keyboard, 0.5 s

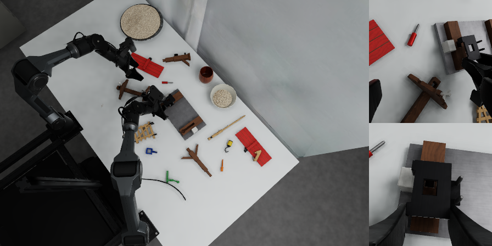R -101 1069 377, 47 78 41, 67 -1 -74, 41. L -212 977 502, 61 77 -18, 33 -45 -83, 100. Camera 1132, 0 97 26, 100 0 0

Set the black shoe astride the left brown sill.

R> d8 f16 w3 e1 x41
